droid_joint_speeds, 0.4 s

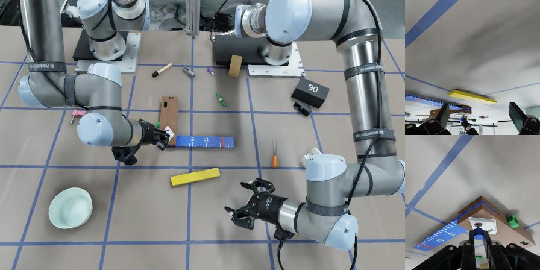R joints 94 -65 102 -102 -64 43, 461 -91 66, -43 43 -80, -70 -71 0, 17. L joints -86 -143 -60 -104 54 -37, 670 130 65, -44 -62 -64, 81 -58 0, 87. Camera 891 -2 803, -51 5 -86, 1 100 5

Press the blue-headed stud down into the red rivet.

[0.00, 0.01, 0.01, -0.03, 0.00, 0.00, 1.00, 0.00, 0.00, 0.00, 0.00, 0.00, 0.00, 0.00]
